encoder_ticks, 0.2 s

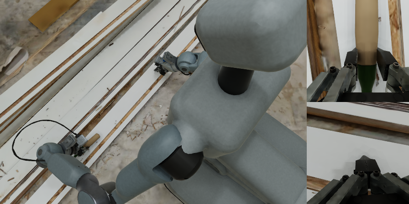R joints -73 63 2 87 28 -28 9, 392 -180 39, 55 16 -82, 29 -96 0, 0. L joints 43 -47 -1 -51 25 -22 67, 382 403 42, -3 -34 -94, -100 9 0, 26. Camera 4 286 1312, 20 -23 -95, -76 -65 0
1212,2765,2070,3042,2369,1730,2150,0,2538,1512,2038,1473,2334,1796,2812,26

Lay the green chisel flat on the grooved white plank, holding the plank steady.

1211,2766,2067,3037,2370,1722,2151,0,2538,1511,2038,1472,2334,1799,2812,42
